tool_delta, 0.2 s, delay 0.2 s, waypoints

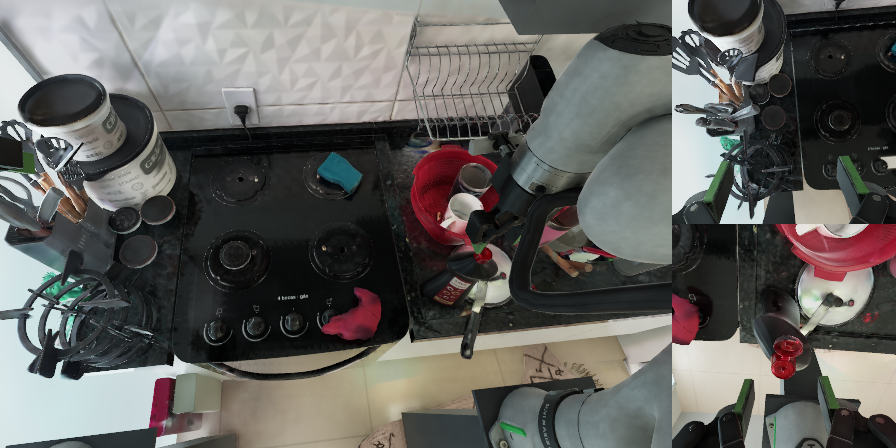R 291 510 250, 5 99 -9, 97 -2 26, 60. L -375 322 239, -5 87 48, 100 1 7, 91. Camera 790, 4 88 48, 100 -5 0

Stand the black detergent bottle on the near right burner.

R500501495503499506499
